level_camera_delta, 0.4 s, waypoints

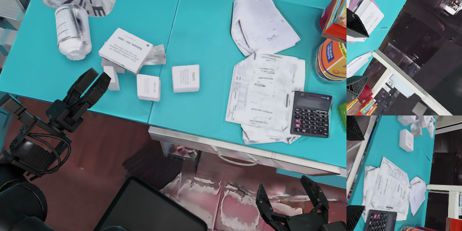R 267 708 23, -16 47 87, 99 2 16, 103. L -185 644 273, 59 1 81, 62 -64 -44, 67. Camera 845, 0 97 25, 100 0 0

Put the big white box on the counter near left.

R493470498507495499500 L528578485464442427486
